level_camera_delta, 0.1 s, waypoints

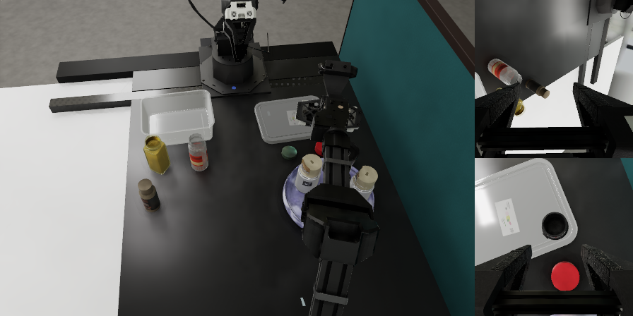R 225 732 661, 12 80 59, 98 0 -19, 58. L 5 521 655, 5 71 -70, 7 -71 -71, 58. Camera 815, 0 81 59, 100 0 0

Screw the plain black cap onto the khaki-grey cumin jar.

R501499500502501500501 L500500500500500500501
